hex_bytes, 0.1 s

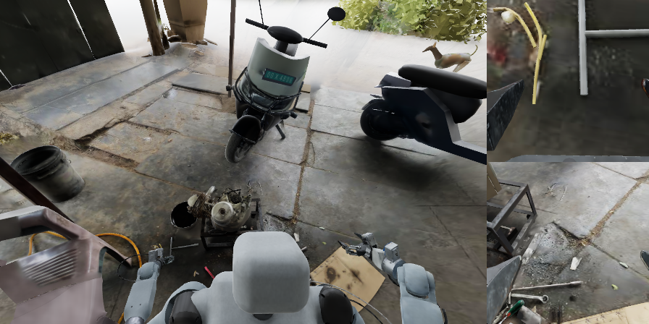R 513 931 410, -31 58 75, 92 -1 38, 101. L -494 1370 462, -9 84 54, 99 0 16, 98. Camera 1456, 1 71 70, 100 -1 0

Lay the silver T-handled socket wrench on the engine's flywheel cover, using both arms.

8008008008008008000007E781283780082F7EB45E
